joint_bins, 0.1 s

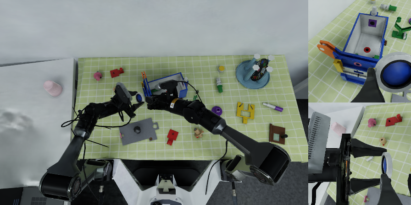R joints 49 84 -66 25 22 12, 272 55 266, 42 71 -57, 44 -70 -56, 25. L joints -8 71 -43 -67 43 92, 289 116 216, 45 -69 -57, -85 -53 -3, 51. Camera -4 -1 999, 33 5 -94, 0 -100 -6

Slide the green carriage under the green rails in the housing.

128 128 128 128 128 128 61 128 128 128 128 128 128 103
